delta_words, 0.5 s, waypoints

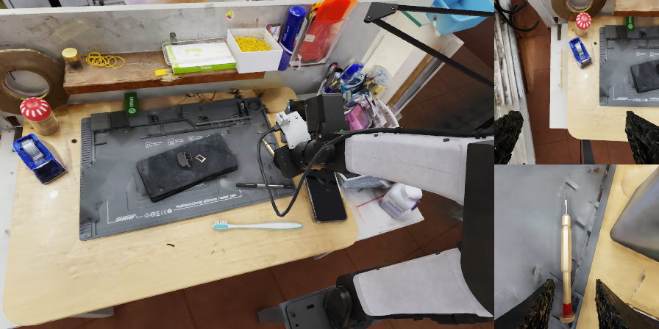R 160 542 334, -21 88 43, 87 -3 49, 39. L -334 238 135, -15 87 47, 96 2 27, 94. Camera 565, 11 86 50, 99 -13 0

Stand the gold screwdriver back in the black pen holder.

R left 6 down 5 near 1 tipnear 1 ccw 1 tipleft 1 close 1 L right 0
